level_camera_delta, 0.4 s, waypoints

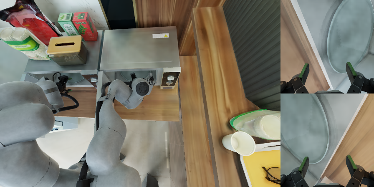R -106 868 394, -21 85 49, 33 53 -78, 85. L -610 870 400, 16 81 56, 23 -59 78, 84. Camera 956, -7 94 33, 100 8 0

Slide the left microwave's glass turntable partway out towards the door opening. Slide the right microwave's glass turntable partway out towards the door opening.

R516529523500500500499 L491528525500500500499
